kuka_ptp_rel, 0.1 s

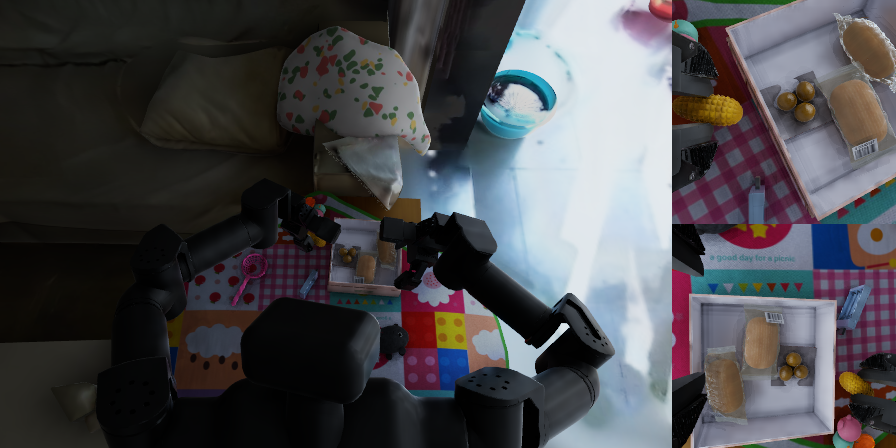R joints -37 -50 51 -110 4 47 66, 419 -174 124, 3 36 -93, 100 -7 0, 82. L joints -65 20 -88 -66 -8 14 -57, 524 29 60, 9 -25 -97, -85 49 -20, 23. Camera -39 -16 1307, 44 -1 -90, 1 -100 1

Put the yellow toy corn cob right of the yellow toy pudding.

R: GRIP(82.0)
L: PTP_REL {A1 -0.68, A2 0.70, A3 0.27, A4 -1.87, A5 0.22, A6 1.09, A7 -1.03}
L: GRIP(0.0)
